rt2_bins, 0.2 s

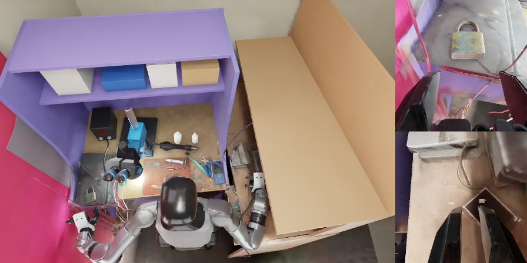R 192 -334 45, 70 3 -71, 3 -100 -1, 15. L 53 449 64, 87 23 -44, 26 -97 1, 57. Camera -181 -48 1204, 50 -1 -87, -1 -100 0

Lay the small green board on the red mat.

0 135 149 131 128 130 138 211 128 128 128 128 128 128 74
